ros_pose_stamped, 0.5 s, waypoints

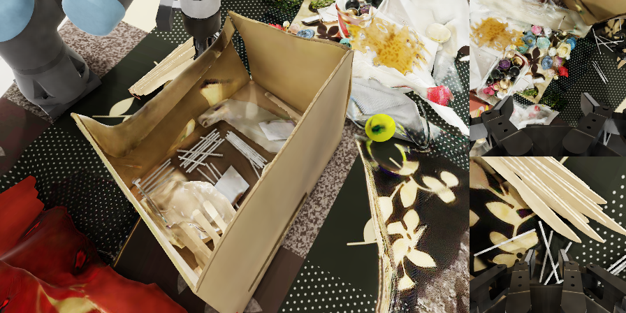R 233 5 36, 0 0 -100, -61 79 0, 31. L 330 254 330, 2 -2 -100, -66 -75 0, 85. Camera 638 -353 615, -30 34 -89, 75 66 0
right_pose: {position: {x: 0.2332, y: 0.0050, z: 0.0360}, orientation: {x: -0.321, y: 0.947, z: 0.001, w: 0.000}}
right_gripper: {position: 0.0308}
left_pose: {position: {x: 0.3299, y: 0.2543, z: 0.3301}, orientation: {x: 0.935, y: -0.355, z: 0.013, w: 0.003}}
left_gripper: {position: 0.0850}

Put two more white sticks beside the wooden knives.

right_pose: {position: {x: 0.2306, y: -0.0043, z: 0.0201}, orientation: {x: -0.334, y: 0.943, z: 0.001, w: -0.003}}
right_gripper: {position: 0.0306}
left_pose: {position: {x: 0.3299, y: 0.2543, z: 0.3300}, orientation: {x: 0.935, y: -0.355, z: 0.013, w: 0.003}}
